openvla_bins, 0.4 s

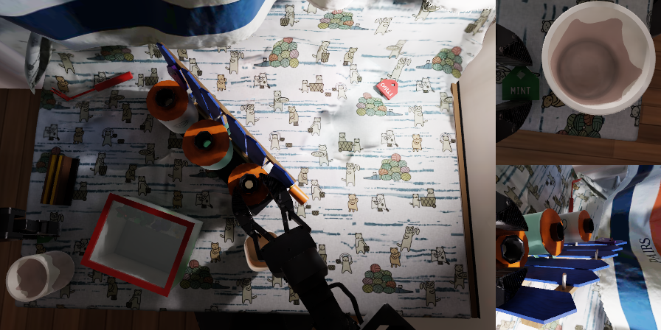R 6 40 537, -45 -75 48, 87 -48 6, 44. L -448 148 662, 3 30 95, -99 10 0, 42. Camera 691, -1 -15 -99

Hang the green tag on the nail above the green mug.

150 155 116 148 111 124 105 155 107 92 135 154 116 0
